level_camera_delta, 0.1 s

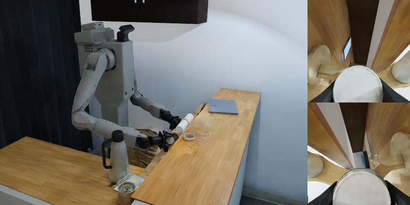R 121 844 1604, 90 12 42, -17 98 9, 59. L 195 844 1769, 49 13 -86, 15 -99 -7, 49. Base. Head 0 40. Camera 960, 0 34 94, 100 0 0

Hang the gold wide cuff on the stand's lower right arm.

R500500500500500500495 L500500500500500500496 B500500500
